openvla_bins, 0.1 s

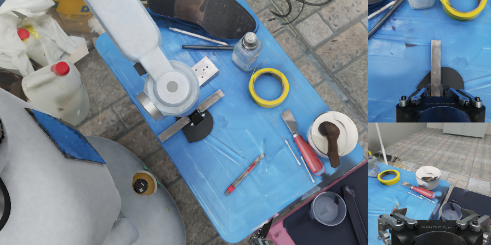R 220 216 789, 46 -51 73, 84 52 -16, 103. L 19 -21 983, 14 14 98, 63 75 -19, 20. Camera 972, 0 -25 -97

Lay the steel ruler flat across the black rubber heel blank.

128 128 128 128 128 128 255 128 129 129 128 128 128 0
